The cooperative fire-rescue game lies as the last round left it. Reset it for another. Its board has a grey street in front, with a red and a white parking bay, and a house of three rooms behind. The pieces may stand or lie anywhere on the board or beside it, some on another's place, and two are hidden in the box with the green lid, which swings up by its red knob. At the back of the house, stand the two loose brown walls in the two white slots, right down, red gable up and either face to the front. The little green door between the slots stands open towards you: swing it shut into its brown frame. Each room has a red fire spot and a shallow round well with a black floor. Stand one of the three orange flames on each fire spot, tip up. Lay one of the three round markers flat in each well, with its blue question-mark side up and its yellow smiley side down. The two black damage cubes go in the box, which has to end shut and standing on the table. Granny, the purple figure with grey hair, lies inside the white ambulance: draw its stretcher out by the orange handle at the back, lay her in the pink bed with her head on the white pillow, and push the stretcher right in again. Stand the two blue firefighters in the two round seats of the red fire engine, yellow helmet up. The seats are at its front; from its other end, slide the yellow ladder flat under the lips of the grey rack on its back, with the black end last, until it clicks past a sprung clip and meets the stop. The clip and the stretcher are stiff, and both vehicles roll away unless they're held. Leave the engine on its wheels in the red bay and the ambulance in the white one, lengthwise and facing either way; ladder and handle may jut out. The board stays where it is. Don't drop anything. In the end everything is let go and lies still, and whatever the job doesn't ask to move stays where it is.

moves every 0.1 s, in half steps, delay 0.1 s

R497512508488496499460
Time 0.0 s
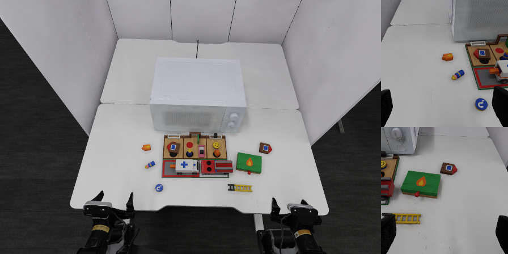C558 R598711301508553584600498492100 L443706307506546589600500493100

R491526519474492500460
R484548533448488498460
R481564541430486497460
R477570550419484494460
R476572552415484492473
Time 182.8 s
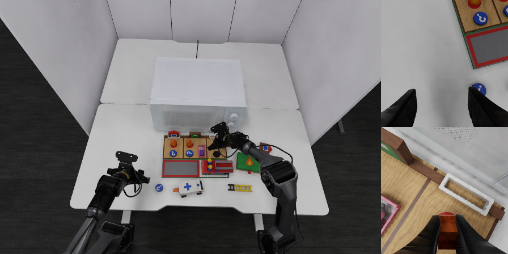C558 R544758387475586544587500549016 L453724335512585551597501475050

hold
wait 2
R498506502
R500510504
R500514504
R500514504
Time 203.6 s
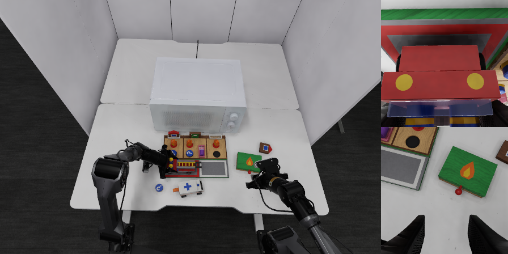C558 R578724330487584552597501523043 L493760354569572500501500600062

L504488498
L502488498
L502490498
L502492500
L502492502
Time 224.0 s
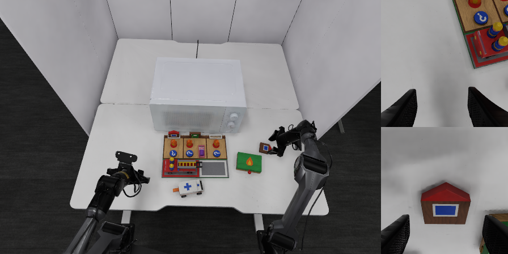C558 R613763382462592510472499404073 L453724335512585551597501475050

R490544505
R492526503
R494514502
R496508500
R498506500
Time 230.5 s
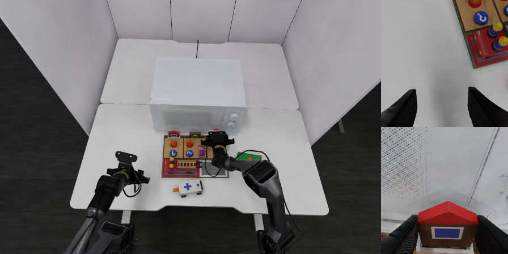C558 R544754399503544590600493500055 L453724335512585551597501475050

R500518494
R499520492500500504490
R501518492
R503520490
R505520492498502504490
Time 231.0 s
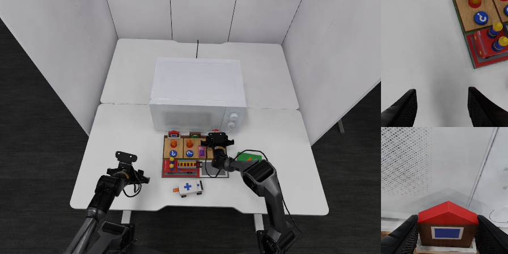C558 R544756399503542591600494500055 L453724335512585551597501475050

R507520491500502506490
R508520493501500508490
R506516496501500508490
R502514498500498506490
R502514498
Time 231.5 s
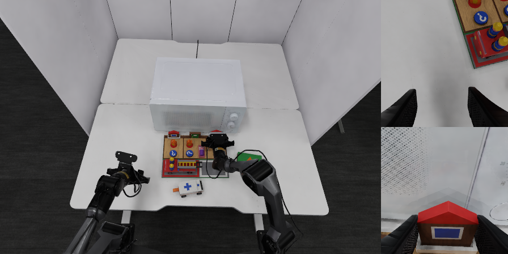C558 R544756399501540592600499499055 L453724335512585551597501475050

R502514498
R502514498
R502514498
R502512498
R502514498
R502514498
R502514498
R499512492
R497510486496500498490
R497510484
R499510484
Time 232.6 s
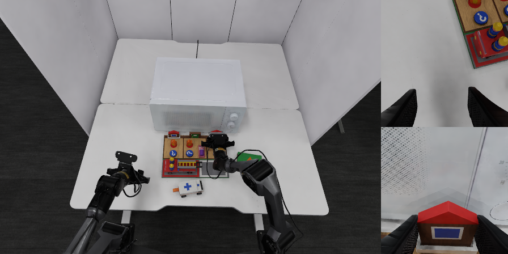C558 R544756399501539592600499500055 L453724335512585551597501475050

R499510486
R499510490
R502510494
R502510494
R502510496
R502510496
R502510498
R502512498496500502490
R502512498
R502512498498500502490
R502510498
R502510498500500504490
R504508498
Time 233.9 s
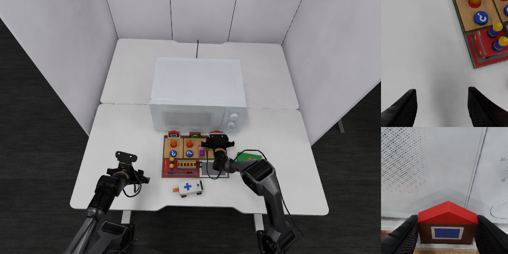C558 R544757399500539592600499500055 L453724335512585551597501475050

R504506498
R504504498
R504504498
R504504498
R502502498
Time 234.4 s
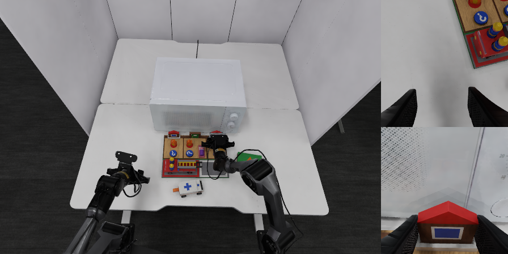C558 R544757399500539592600501500055 L453724335512585551597501475050

hold
hold
hold
R502502500500500500517
R502502500500500500517
R500502500500500500511
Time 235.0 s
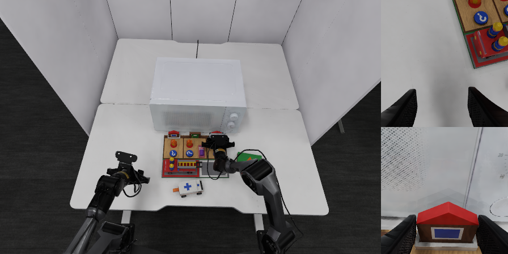C558 R545758398500539592600500500070 L453724335513585551597501475050

hold
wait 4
R497486488
R496474476500496500500
R490454449492484501500
R483440427486474501500
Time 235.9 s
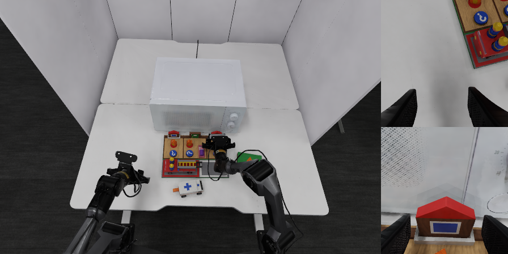C558 R545755395499540592600500501071 L453724335513585551597501475050

R457452403470454496500
R438474386455436491500
R425494379449424482500
R427504377448420476500
R436506382451420465500
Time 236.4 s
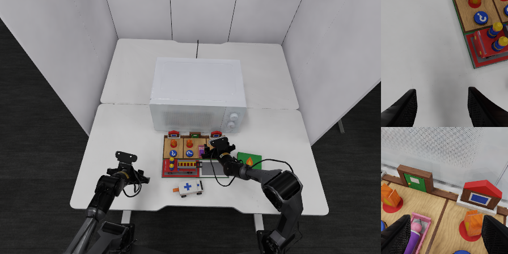C558 R534748374467563571591501541071 L453724335513585551597501475050

R442502386455420461500
R447494395463420456500
R451490401469422452500
R451490401472422448500
R455492401476422446500
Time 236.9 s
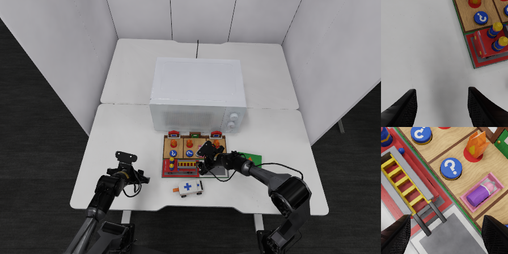C558 R522747354461587530555496583071 L453724335513585551597501475050

R459498401478422441500
R461500398482424439500
R465500404486430439500
R470498408490436443500
R481506425492450448500
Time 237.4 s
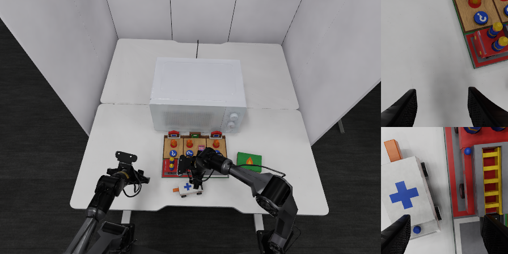C558 R512747336490599506504494600071 L453724335513585551597501475050

R488514441493460454500
R499520462494476464500
R506524474492486474500
R509514483495492484500
R507504489495496490500
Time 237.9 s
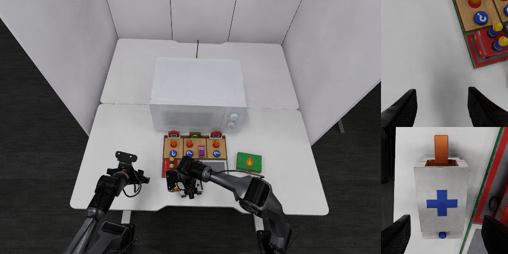C558 R510751329509599503486498599071 L453724335513585551597501475050

R503496492498496494500
R503494492498498496500
R505494492
R505494492498498496500
R504494494
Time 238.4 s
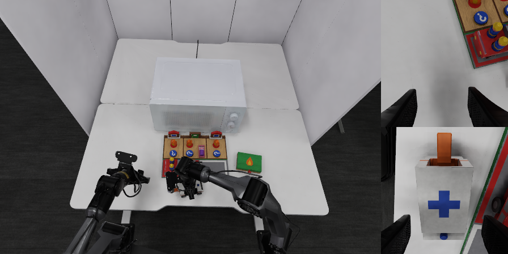C558 R510751328511599503485499599071 L453724335513585551597501475050

R502496496
hold
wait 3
R500512502
R500526506500498500500
R500544506
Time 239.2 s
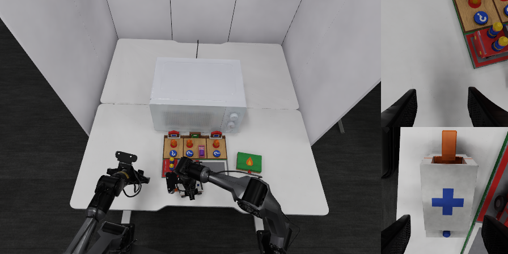C558 R510751328512599502484500599071 L453724335513585551597501475050

R504560506
R504560506
R504550506
R504532506
R504520506
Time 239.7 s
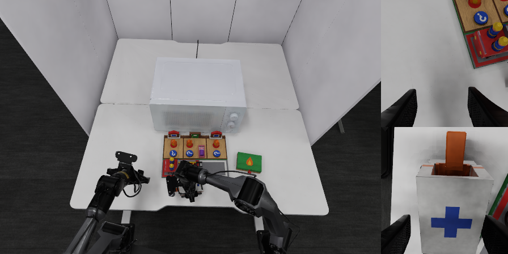C558 R510760327513599502482500598071 L453724335513585551597501475050

R504514506
R504512506
R504512506
R504510504
R502506502
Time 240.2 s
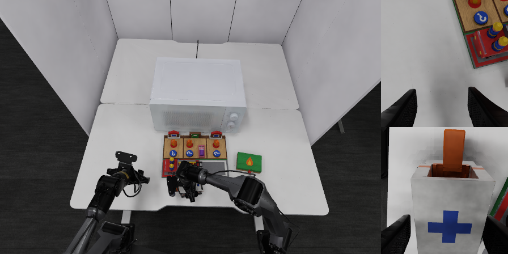C558 R511761328512599502482500598071 L453724335513585551597501475050

hold
hold
hold
R500500500500502498471
R500500500500500498471
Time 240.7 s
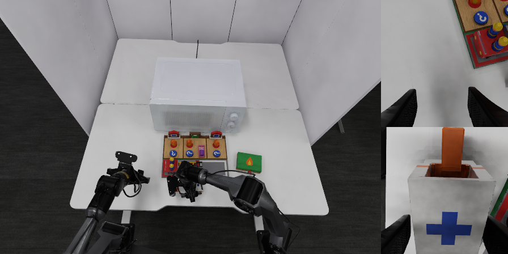C558 R511762328512599502483500599058 L453724335513585551597501475050

R500498500500500498484
R498498502500500500489
R498498502500500500489
R498498502500500500489
hold
hold
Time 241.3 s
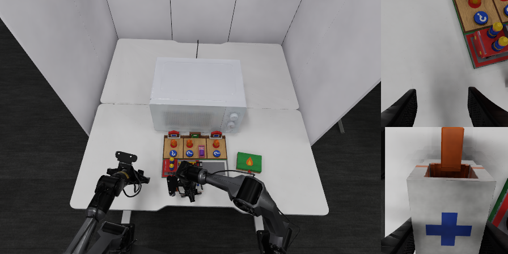C558 R511762328512599502483500599054 L453724335513585551597501475050

R500480500502500504490
R500462500505500508490
R510444499507522514490
R520428501507546518490
R536432499507572520490
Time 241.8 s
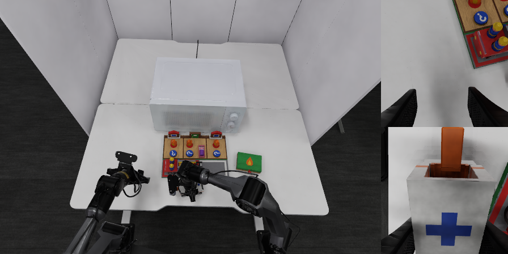C558 R512756328510599504492497600054 L453724335513585551597500475050

R548442497503588520490
R554454494501596518490
R552460494499598518490
R548464497499598518490
R544468497499598518490
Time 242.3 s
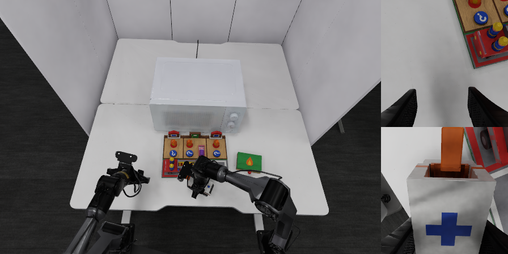C558 R524748328504600502554496584054 L453724335513585551597500475050

R540472503499598518490
R539476509499598518490
R535480516499598518490
R534484522499600516490
R532486524499600516490
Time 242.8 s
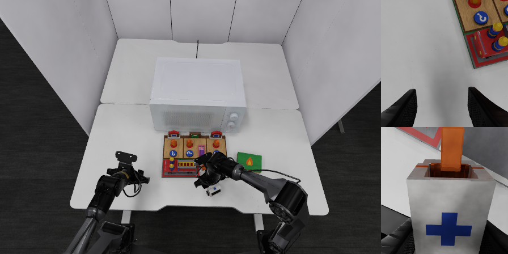C558 R533745330498600501596501529054 L453724335513585551597500475050

R532488526497598516490
R530490528497598516490
R528490530497598514490
R524492534497598514490
R521494539495598514490
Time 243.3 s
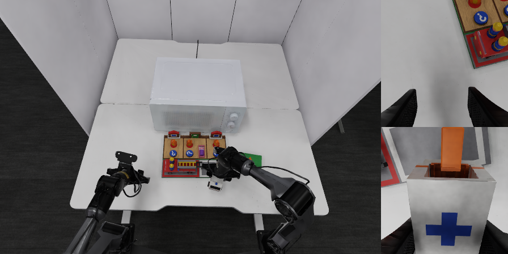C558 R541745336494600502592506461054 L453724335513585551597500475050

R513498545495598516490
R506500552495598516490
R498504560495598516490
R494506565495598516490
R490512561495590514490
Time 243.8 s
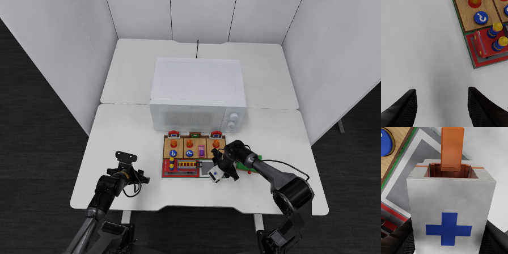C558 R544748346490599502545507411054 L453724335513585551597500475050

R488516555493582513490
R479524540493562511490
R472530526492546507490
R471530516494524504490
R473526510496510502490
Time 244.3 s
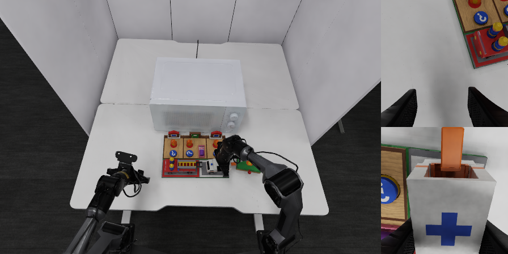C558 R543756353489599500504500400054 L453724335513585551597500475050

R476510506
R480496505
R484488505502502506490
R486488505502502506490
R486488503502502506490
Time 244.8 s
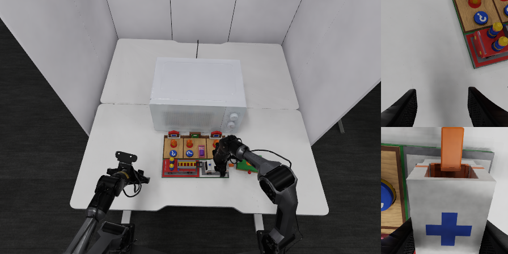C558 R541759354489599498504499400054 L453724335513585551597500475050

R488488503504502506490
R490490503
R492490503
R496492500
R498494498
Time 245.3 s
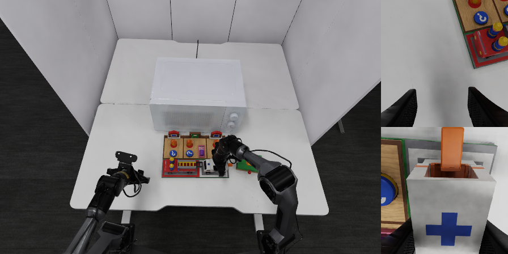C558 R540758354487599500503500400054 L453724335513585551597500475050

hold
hold
hold
R502502498
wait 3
R502506500498498498490
R502512502
R502516502
R502520502
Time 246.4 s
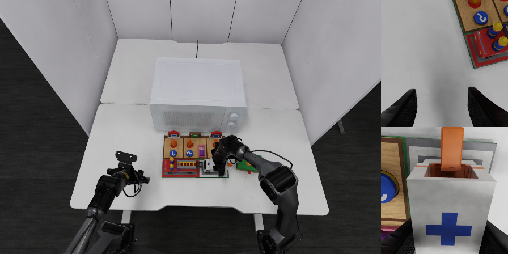C558 R540758354487599500503501400054 L453724335513585551597500475050

R502518502
R502514502
R502510500
R504510500
R504510500
R502508500
R502508500
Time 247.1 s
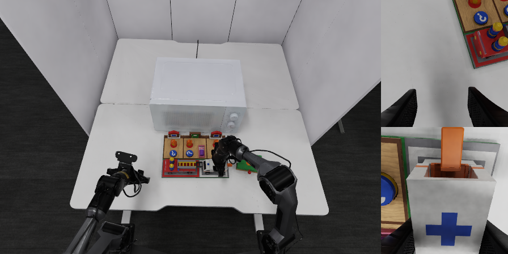C558 R540759354487599500503500400054 L453724335513585551597500475050

R502504502
R502504502
R502504500
R500504500
hold
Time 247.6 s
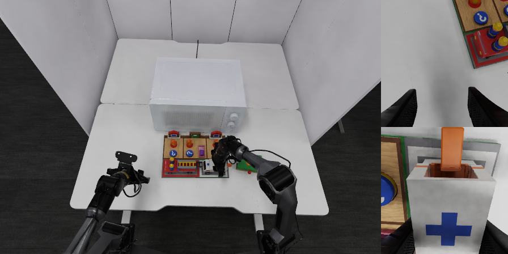C558 R540759354487599500504500400054 L453724335513585551597500475050

hold
hold
hold
R502502500500500500515
R502502500500500500515
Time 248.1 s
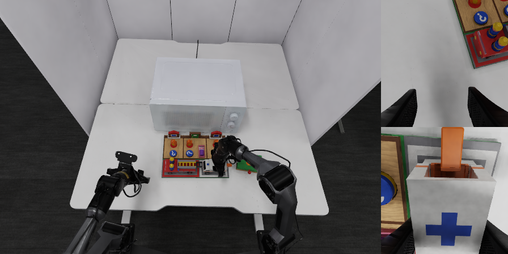C558 R539759354487599500504500400058 L453724335513585551597500475050

R502502500500500500509
hold
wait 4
R502482498504500502500
R504464500506500504500
R510440497516488505500
